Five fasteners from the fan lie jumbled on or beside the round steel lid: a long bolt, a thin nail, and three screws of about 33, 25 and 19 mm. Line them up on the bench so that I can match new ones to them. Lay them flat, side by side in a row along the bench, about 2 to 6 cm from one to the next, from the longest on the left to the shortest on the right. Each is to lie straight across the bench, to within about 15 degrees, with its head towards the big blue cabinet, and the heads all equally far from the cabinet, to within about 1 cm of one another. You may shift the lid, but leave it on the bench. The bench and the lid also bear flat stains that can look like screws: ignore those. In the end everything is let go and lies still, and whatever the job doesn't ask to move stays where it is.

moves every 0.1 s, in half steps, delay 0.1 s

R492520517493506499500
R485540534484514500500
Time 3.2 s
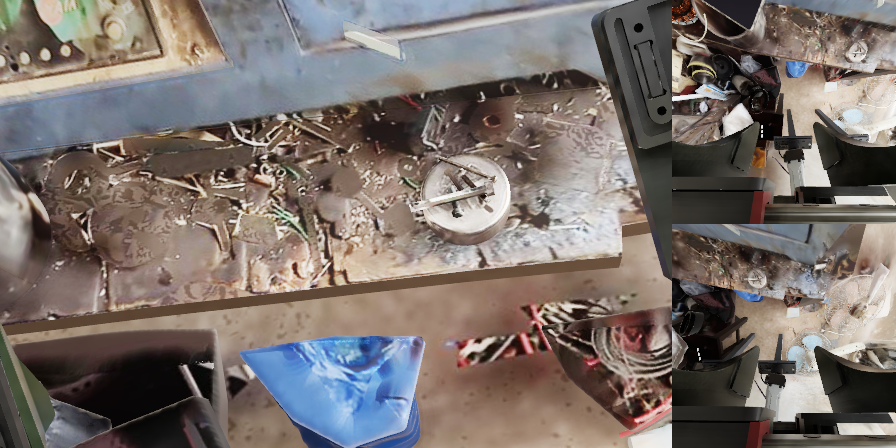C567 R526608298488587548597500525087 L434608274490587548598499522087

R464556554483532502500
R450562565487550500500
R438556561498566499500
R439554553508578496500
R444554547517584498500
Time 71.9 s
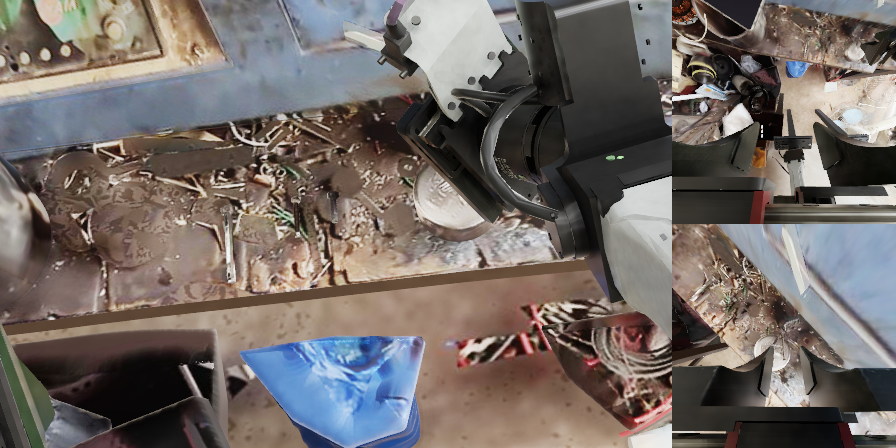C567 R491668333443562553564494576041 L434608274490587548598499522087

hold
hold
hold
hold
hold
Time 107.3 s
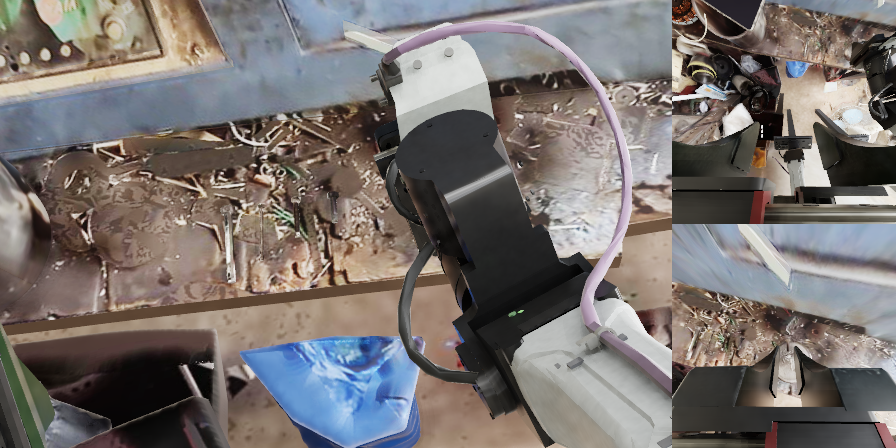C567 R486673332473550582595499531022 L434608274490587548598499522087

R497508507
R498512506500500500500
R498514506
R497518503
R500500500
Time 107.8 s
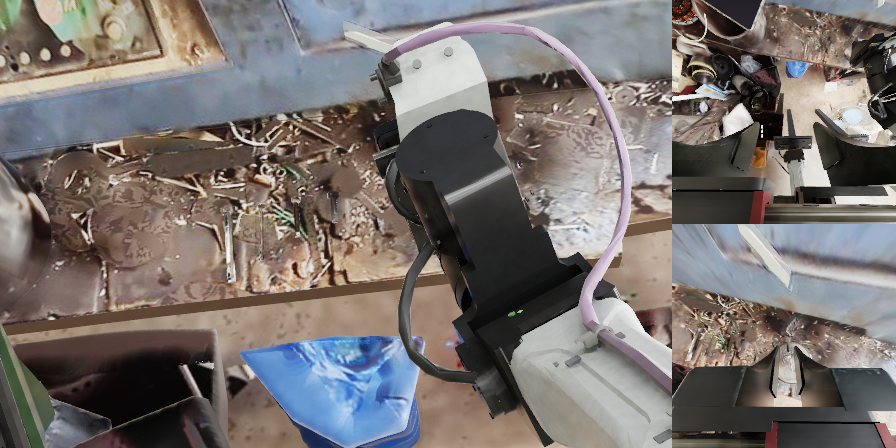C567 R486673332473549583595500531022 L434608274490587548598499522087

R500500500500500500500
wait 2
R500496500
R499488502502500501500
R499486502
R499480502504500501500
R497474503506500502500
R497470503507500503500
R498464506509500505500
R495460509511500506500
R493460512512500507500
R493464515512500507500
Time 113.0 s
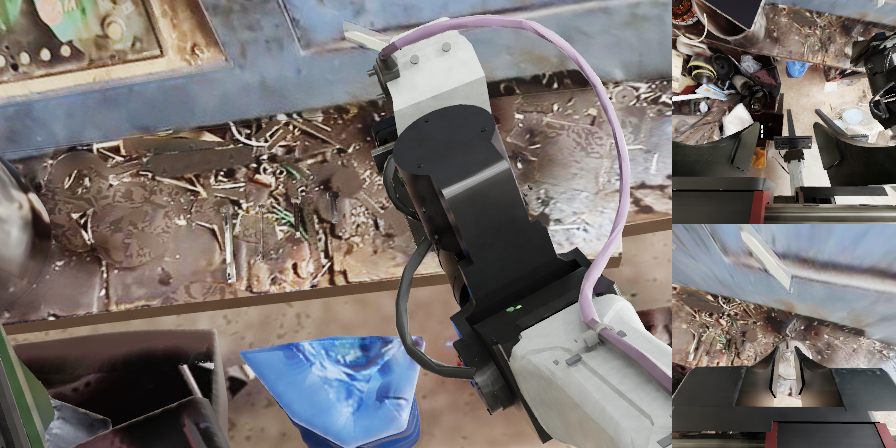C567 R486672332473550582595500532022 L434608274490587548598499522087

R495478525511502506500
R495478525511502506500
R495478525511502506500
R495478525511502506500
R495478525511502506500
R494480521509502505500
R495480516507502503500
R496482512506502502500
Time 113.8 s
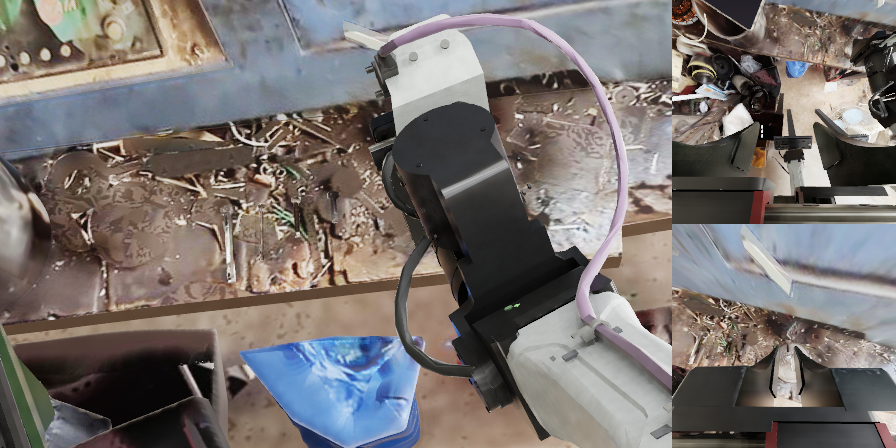C567 R485671334472548583595500532022 L434608274490587548598499522087

R500488510
R501490508
R501490508
R501490508
R501490508
R501490508
R501490508
R501490508
R502490510
R502492507
R502496504
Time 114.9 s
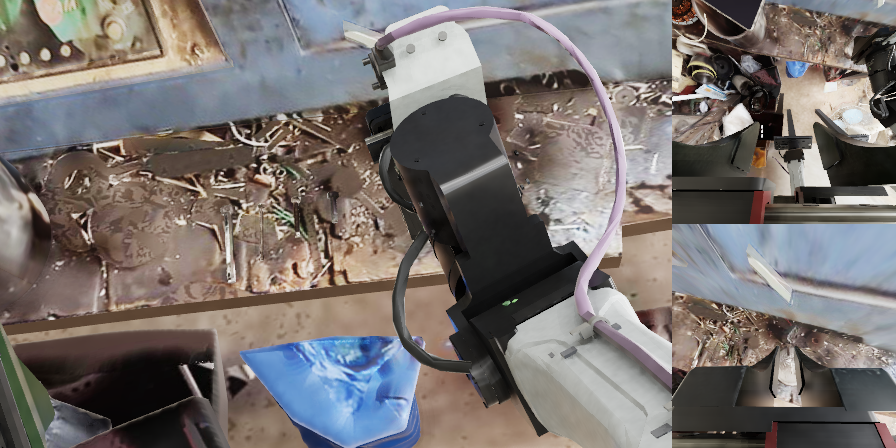C567 R485670335472546584595500532022 L434608274490587548598499522087

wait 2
R506504502
R509508502498502499500
R507510501
R506514499
R506514499496502499500
R506514499
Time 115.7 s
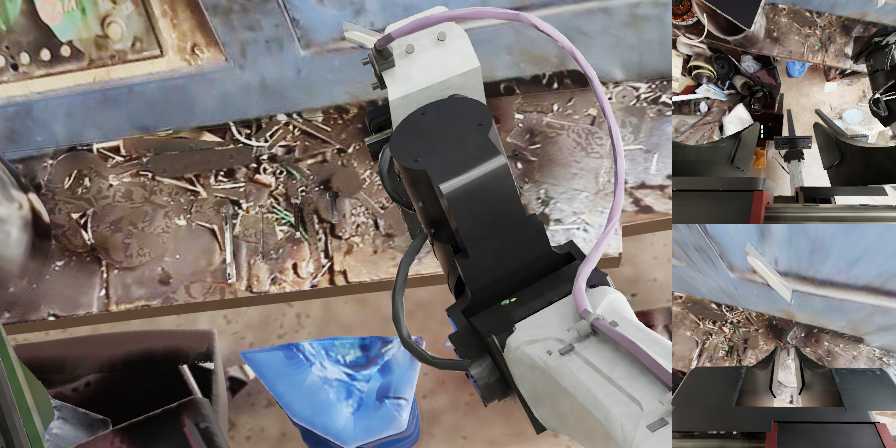C567 R485671335472547584595500532022 L434608274490587548598499522087

R505512497
R507514498496502499500
R507514498
R507516498
R507516498496502499500
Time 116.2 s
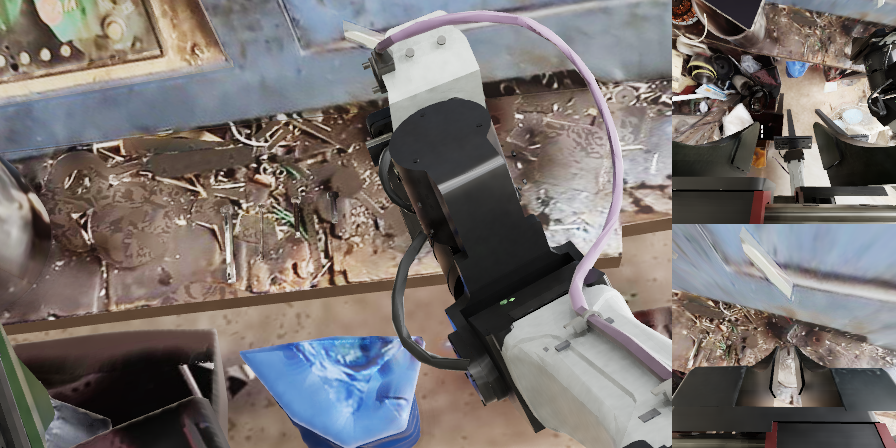C567 R485673335472548583595500532022 L434608274490587548598499522087

R505514497
R500500500500500500500
hold
hold
hold
R500500500500500500479
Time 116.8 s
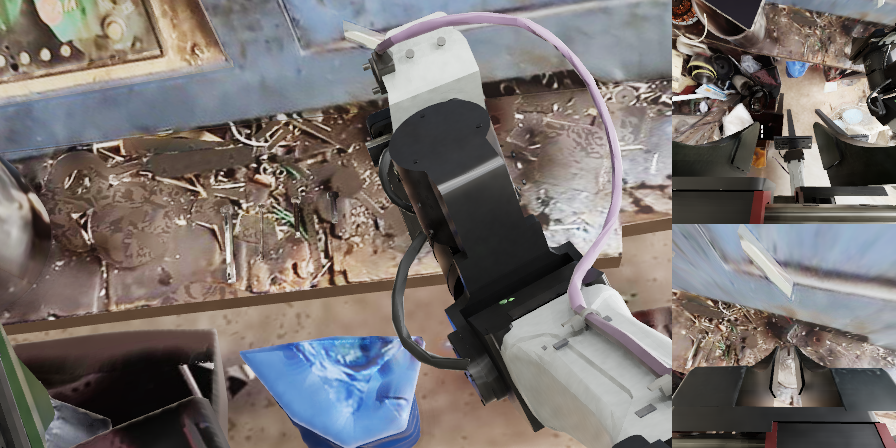C567 R485673335472548583595500532022 L434608274490587548598499522087

R500500500500500500479
R500500500500500500491
hold
hold
hold
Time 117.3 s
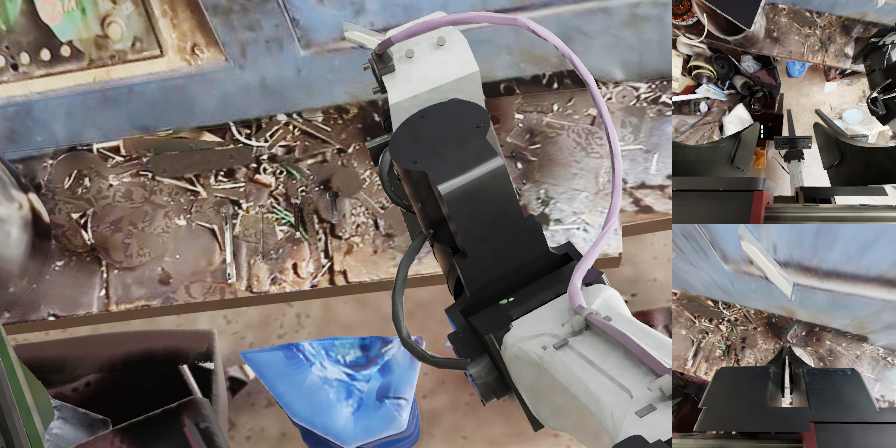C567 R485672335472547584595500532003 L434608274490587548598499522087

R500472503506500502498
R498442506513500506498
R497426507517500508498
R497408507520500511498
R483424499515508510498
R470448489508516509498
R450468483504536511498
R432476479504550514498
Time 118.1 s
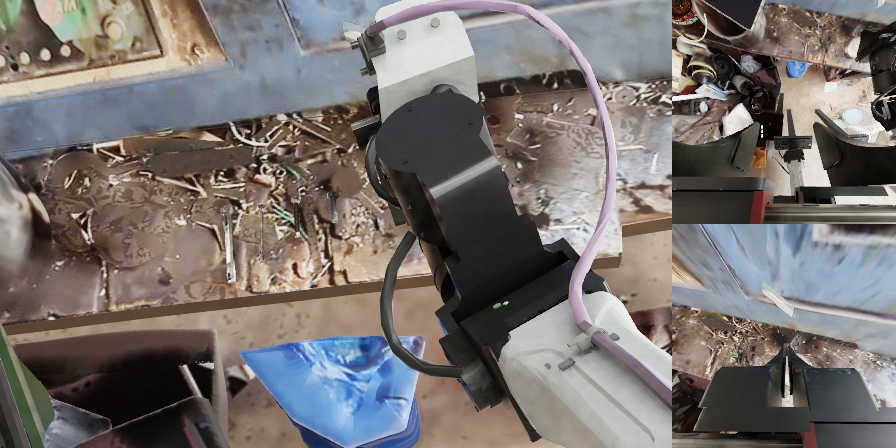C567 R479662335473539588596503528003 L434608274490587548598499522087

R450504483503552513498
R481542485499548507498
R519564489493538499498
R529554495494528495498
R527532499498518496498
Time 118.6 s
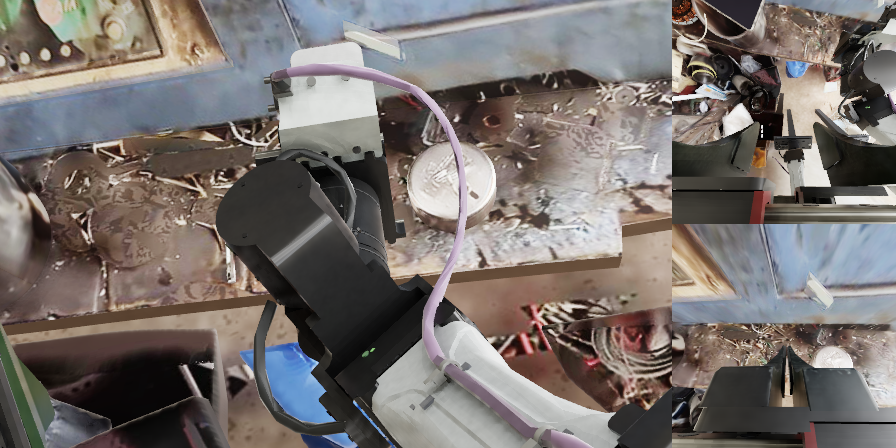C567 R469665332488538592599508510003 L434608274490587548598499522087

R520524498498512496498
R519536489493506492498
R521548481487502487498
R521542481487502487498
R519536482489502488498
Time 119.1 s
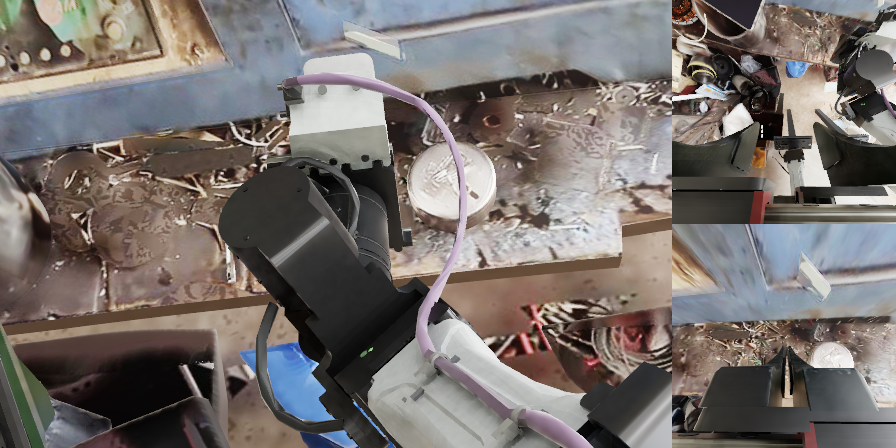C567 R470669332491539592600507506003 L434608274490587548598499522087

R519532482490502490498
R519532482490502490498
R519532482490502490498
R519532482490502490498
R519532482490502490498
R519532482490502490498
R518532484490502490498
R517526485492502491498
R512516492495502493498
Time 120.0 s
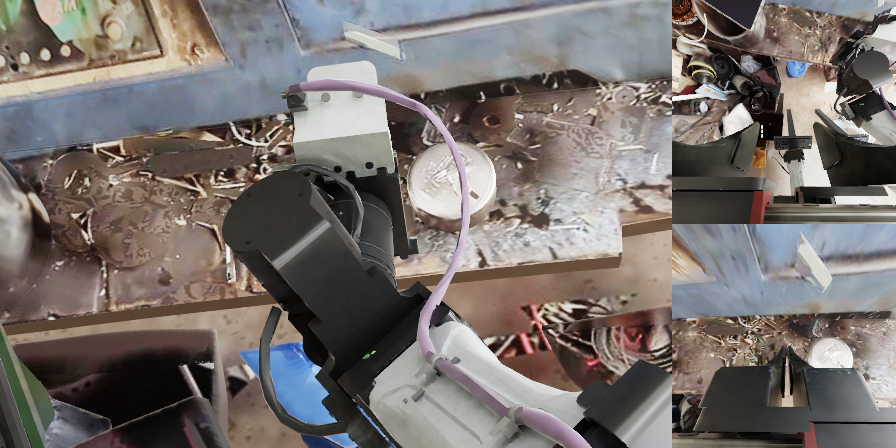C567 R472672331493543590600504506003 L434608274490587548598499522087

R508508493
R507506495
R507506495
R507506495
R507504495
R505504497
R504502498
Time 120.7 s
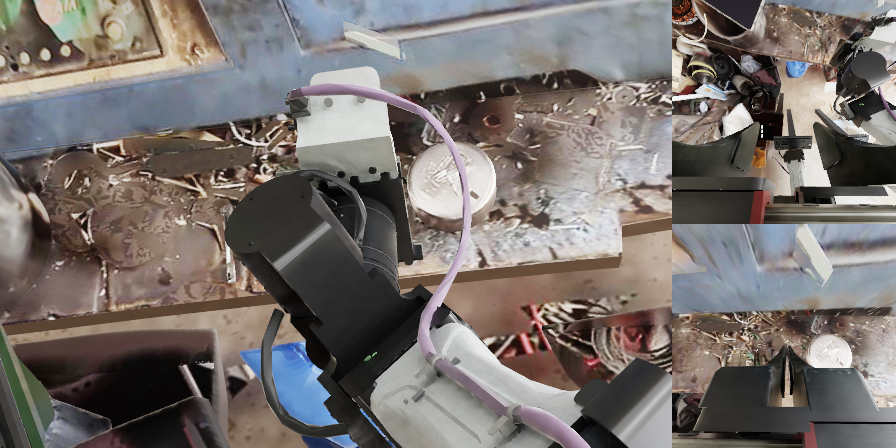C567 R472673330493544590600503506003 L434608274490587548598499522087

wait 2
R502504494498500499498
R500506490495498496498
R500508487494498495498
R499508486494498495498
R496506489495498496498
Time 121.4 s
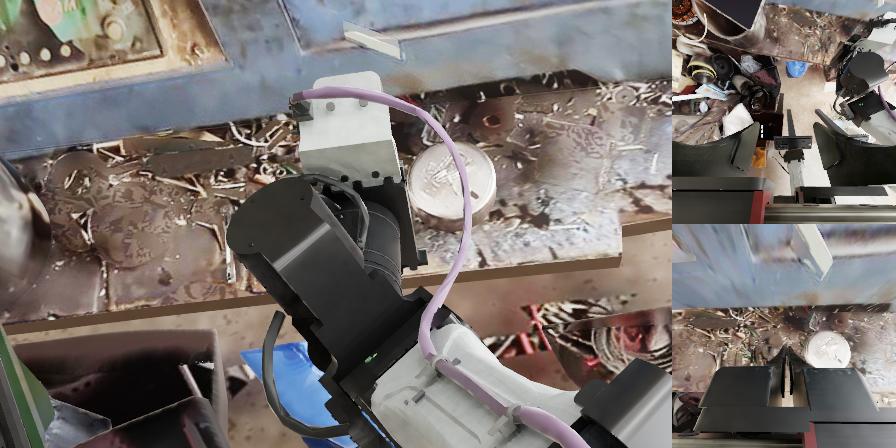C567 R473675329495547588600500506003 L434608274490587548598499522087

R495504493
R495504496
R497504497498498499498
R497508497
R497510497
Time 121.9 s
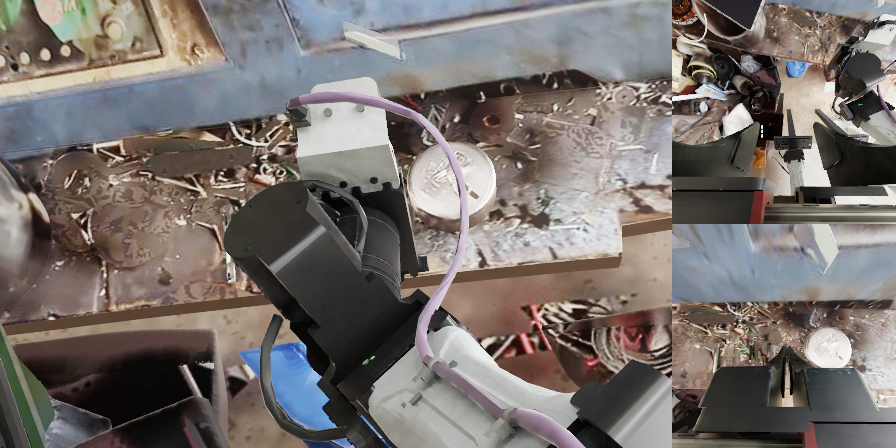C567 R473676328495548588600499506003 L434608274490587548598499522087

R498512496497498497498
R497510497
R497510497
R497510497
R497512497497498497498
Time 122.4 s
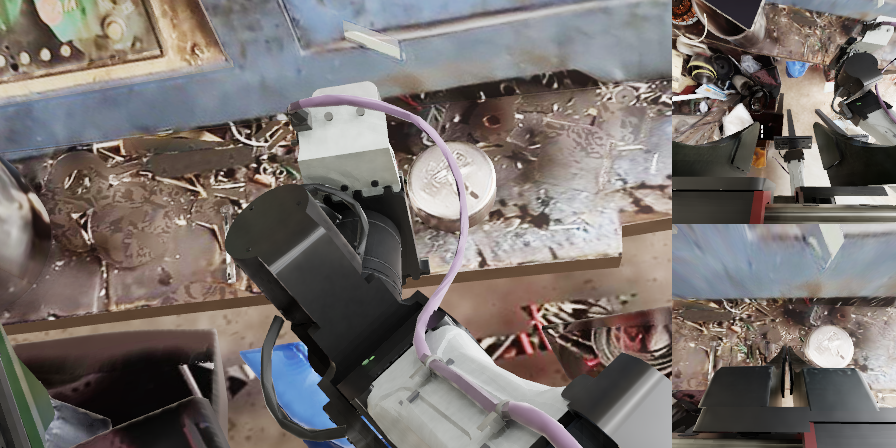C567 R473678328496549587600498506003 L434608274490587548598499522087

R497510497
R497510497
R498512496
R498514496497498497498
R500500500500500500498
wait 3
R500500500500500500518
R500500500500500500518
R500500500500500500514
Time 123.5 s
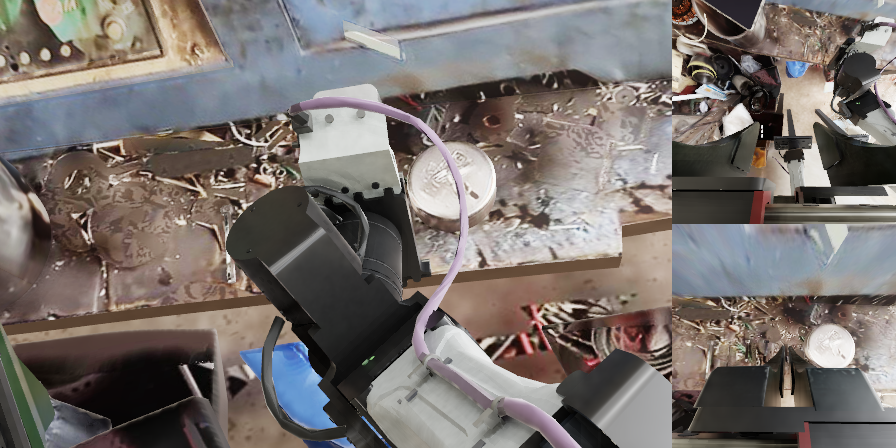C567 R474679328496549587600498506012 L434608274490587548598499522087

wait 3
R496468505506500505500
R492436509512500510500
R488418508514500514500
R485400509517500517500
R472414487503500513500
R458440466486500504500
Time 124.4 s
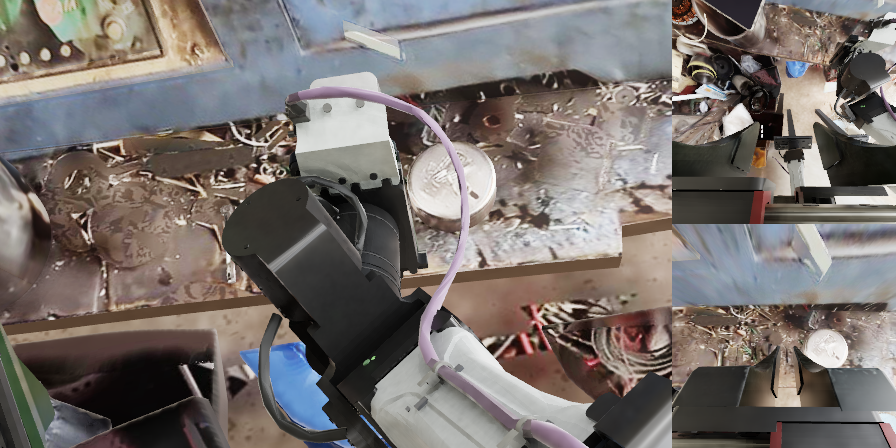C567 R473671328494546588600501506020 L434608274490587548598499522087

R435458440467500499500
R425464424455502495500
R445472432460504496500
R470492442467508494500
R501516457474508491500
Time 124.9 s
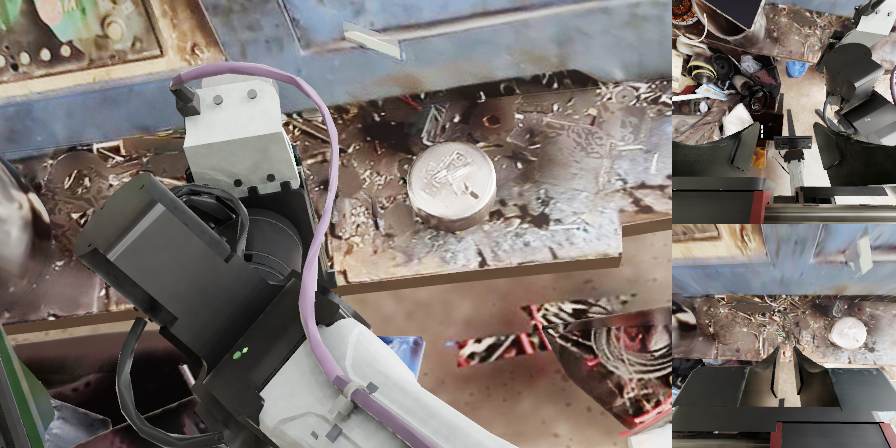C567 R458664319492560580600502509020 L434608274490587548598499522087

R509520474482506493500
R504506485491504498500
R495492496
R491490498
R490488500
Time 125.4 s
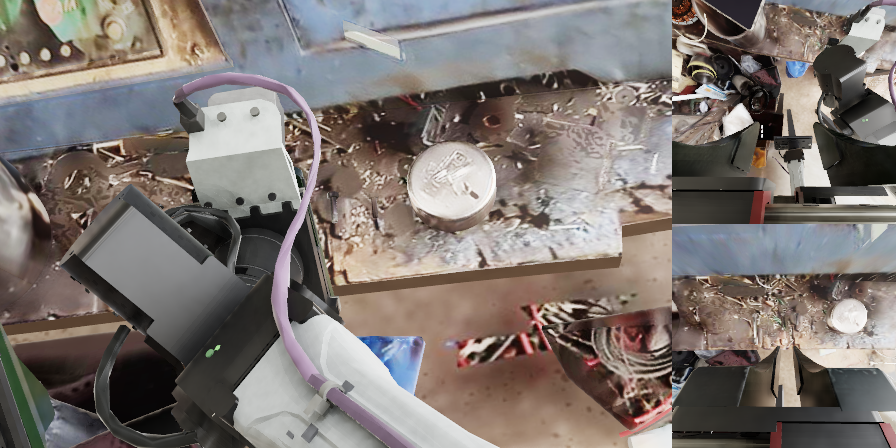C567 R460668314498568574600498506020 L434608274490587548598499522087

R490488500
R489488501
R489486501
R489488501
R489486501
R489486501
R489486501
R489486501
R489486501
R489486501
R490488502
R494494501
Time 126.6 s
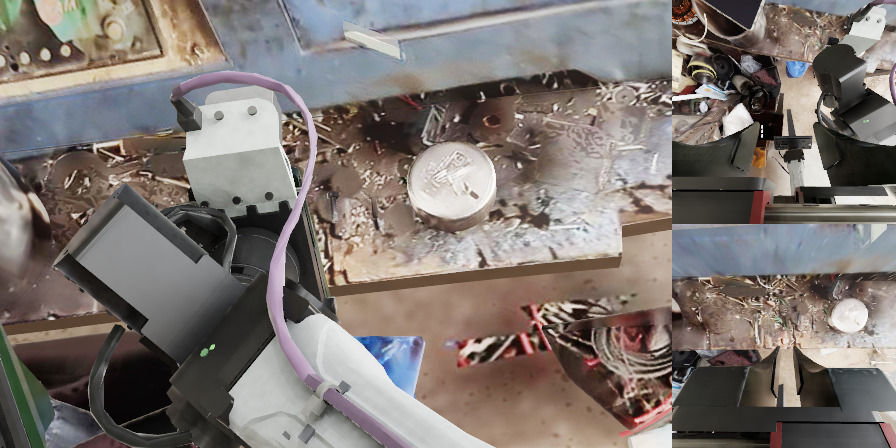C567 R459666314497567574600499505020 L434608274490587548598499522087

hold
hold
hold
hold
hold
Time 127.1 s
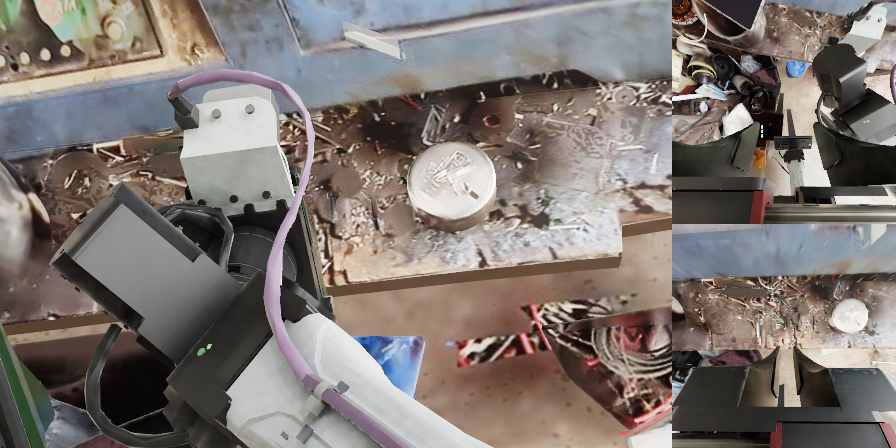C567 R459666314497567574600499505020 L434608274490587548598499522087

hold
hold
hold
hold
hold
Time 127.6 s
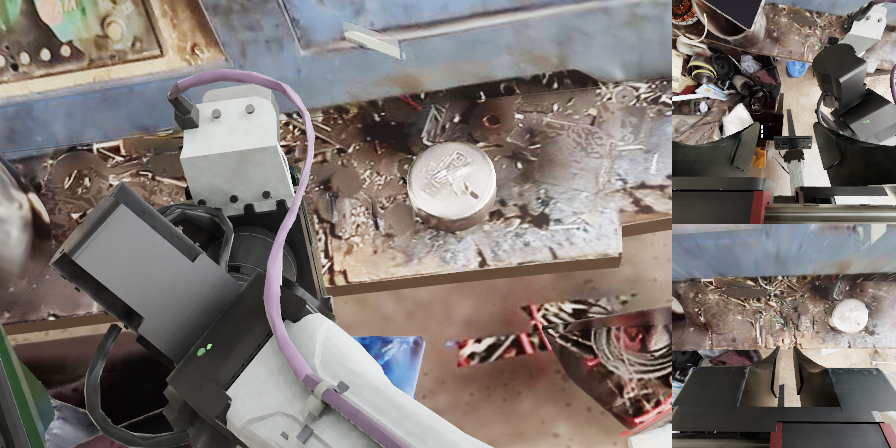C567 R459666314497567574600499505020 L434608274490587548598499522087

hold
hold
hold
hold
hold
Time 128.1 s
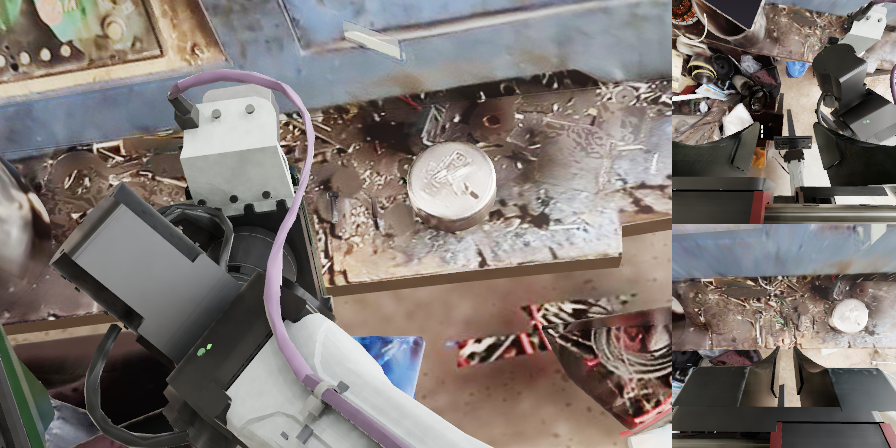C567 R459666314497567574600499505020 L434608274490587548598499522087

done
